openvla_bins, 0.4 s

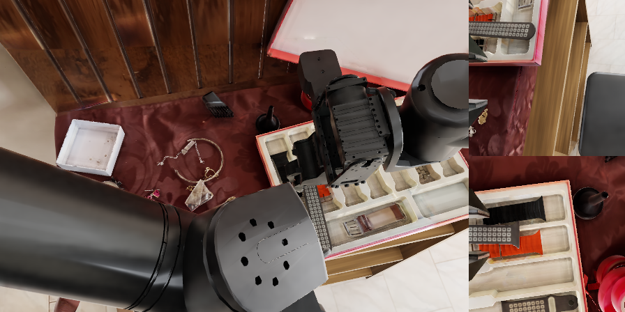R 123 38 620, -1 34 94, 99 -13 6, 37. L 55 109 574, 7 14 99, -94 35 2, 41. Camera 627, 0 -43 -90

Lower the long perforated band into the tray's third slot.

127 121 131 131 129 127 89 175 128 132 125 112 167 95
